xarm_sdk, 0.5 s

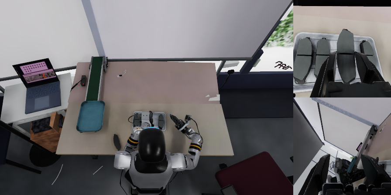R 309 -136 164, 62 69 37, 50 2 -86, 55. L 326 8 79, 77 -17 -62, -8 -98 17, 32. Camera -193 7 1189, 53 1 -85, 2 -100 -1
right.set_servo_cartesian([308.9, -135.8, 164.0, -66.6, -19.7, -50.2])
right.set_gripper_position(574)
left.set_servo_cartesian([326.1, 7.9, 79.0, 164.8, -50.3, 7.0])
left.set_gripper_position(338)

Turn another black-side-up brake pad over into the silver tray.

right.set_servo_cartesian([309.1, -136.0, 164.1, -66.6, -19.7, -50.2])
right.set_gripper_position(581)
left.set_servo_cartesian([329.1, 8.4, 63.6, 178.7, -48.5, -0.7])
left.set_gripper_position(222)
